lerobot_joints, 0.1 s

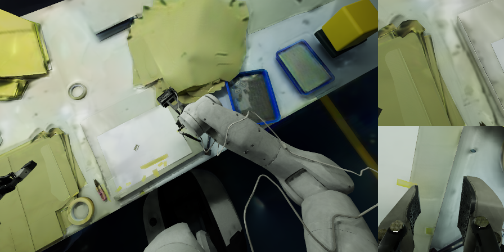R joints -57 -49 48 -101 -45 18 74, 425 -198 98, 30 14 -94, 36 -93 -2, 35. L joints 89 -76 -112 -118 58 -25 -65, 450 343 250, 77 -22 -60, -27 -96 0, 120. Camera 275 -160 713, 17 -7 -98, -38 -93 0
{"right_j1.pos": -57.5, "right_j2.pos": -49.1, "right_j3.pos": 47.8, "right_j4.pos": -100.9, "right_j5.pos": -45.2, "right_j6.pos": 18.4, "right_j7.pos": 73.9, "right_grip.pos": 29, "left_j1.pos": 88.7, "left_j2.pos": -75.7, "left_j3.pos": -111.7, "left_j4.pos": -117.8, "left_j5.pos": 57.6, "left_j6.pos": -25.5, "left_j7.pos": -65.3, "left_grip.pos": 100}

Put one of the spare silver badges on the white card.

{"right_j1.pos": -59.3, "right_j2.pos": -43.6, "right_j3.pos": 53.0, "right_j4.pos": -98.5, "right_j5.pos": -41.1, "right_j6.pos": 18.2, "right_j7.pos": 72.5, "right_grip.pos": 29, "left_j1.pos": 88.7, "left_j2.pos": -75.7, "left_j3.pos": -111.7, "left_j4.pos": -117.8, "left_j5.pos": 57.6, "left_j6.pos": -25.5, "left_j7.pos": -65.3, "left_grip.pos": 100}
